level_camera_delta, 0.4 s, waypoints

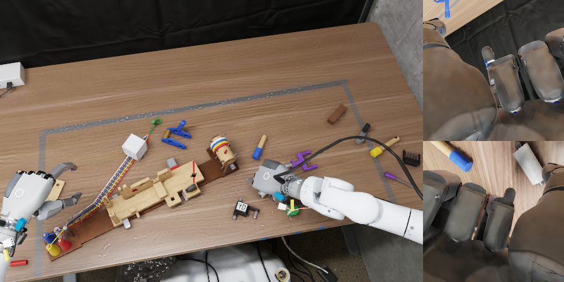R 158 1087 415, 21 94 27, 69 6 -72, 40, tips -65 -138 233, -62 -189 234, -30 -145 134, -9 -147 130, 10 -154 122. L -337 906 363, 34 78 53, -13 -52 85, 53, tips -66 137 226, -66 202 227, -30 153 127, -9 155 123, 10 161 115. Camera 1131, 0 88 47, 100 0 0

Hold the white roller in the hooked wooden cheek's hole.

R503511504500500500496t501499500i500501500 L501500500500500500503t500501500i500499500r500500500
